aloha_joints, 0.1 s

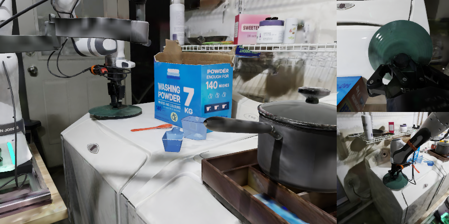R joints 5 4 14 -139 -3 142 21, 456 157 42, -2 -1 -100, -2 100 -1, 55. Camera -10 -1000 307, 53 81 -24, 84 -55 0
[0.091, 0.065, 0.237, -2.434, -0.053, 2.484, 0.360, 0.66]

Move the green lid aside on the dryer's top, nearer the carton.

[0.078, 0.129, 0.215, -2.208, -0.059, 2.336, 0.322, 0.18]
